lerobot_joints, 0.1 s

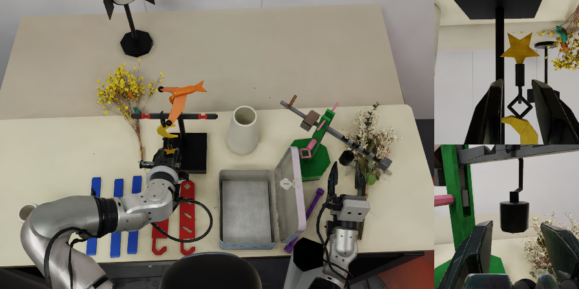R joints -4 -4 -29 2 13 -21 19, 307 -296 113, 96 -16 24, -17 -99 -1, 42. L joints -101 62 -112 -27 68 19 -54, 361 88 123, 87 -7 -49, 9 100 1, 24. Camera -9 -3 864, 46 -2 -89, -5 -100 -1
{"right_j1.pos": -4.2, "right_j2.pos": -4.1, "right_j3.pos": -29.2, "right_j4.pos": 2.0, "right_j5.pos": 12.9, "right_j6.pos": -21.1, "right_j7.pos": 19.4, "right_grip.pos": 51, "left_j1.pos": -101.3, "left_j2.pos": 61.8, "left_j3.pos": -112.4, "left_j4.pos": -27.1, "left_j5.pos": 67.7, "left_j6.pos": 19.1, "left_j7.pos": -53.7, "left_grip.pos": 29}

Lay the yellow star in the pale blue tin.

{"right_j1.pos": -2.8, "right_j2.pos": -3.5, "right_j3.pos": -29.2, "right_j4.pos": 1.3, "right_j5.pos": 13.9, "right_j6.pos": -22.3, "right_j7.pos": 20.6, "right_grip.pos": 51, "left_j1.pos": -100.8, "left_j2.pos": 60.7, "left_j3.pos": -112.3, "left_j4.pos": -24.2, "left_j5.pos": 66.8, "left_j6.pos": 18.6, "left_j7.pos": -51.9, "left_grip.pos": 29}
